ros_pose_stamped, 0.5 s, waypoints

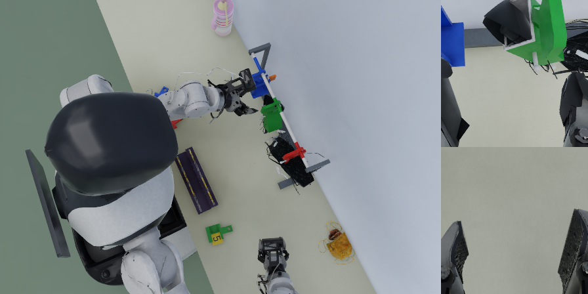R 349 -342 136, 26 72 -64, 94 -34 0, 69. L 474 133 307, 81 -11 -58, -9 -99 6, 70. Camera 193 -221 1330, 11 23 -97, 92 -40 1
right_pose: {position: {x: 0.3488, y: -0.3420, z: 0.1357}, orientation: {x: -0.742, y: -0.521, z: -0.347, w: 0.241}}
right_gripper: {position: 0.0694}
left_pose: {position: {x: 0.4737, y: 0.1333, z: 0.3070}, orientation: {x: 0.888, y: -0.030, z: 0.456, w: 0.046}}
left_gripper: {position: 0.0699}

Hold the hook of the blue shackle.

right_pose: {position: {x: 0.3487, y: -0.3420, z: 0.1357}, orientation: {x: -0.742, y: -0.521, z: -0.347, w: 0.242}}
right_gripper: {position: 0.0698}
left_pose: {position: {x: 0.4791, y: 0.2289, z: 0.3102}, orientation: {x: 0.907, y: -0.014, z: 0.422, w: 0.003}}
left_gripper: {position: 0.0704}
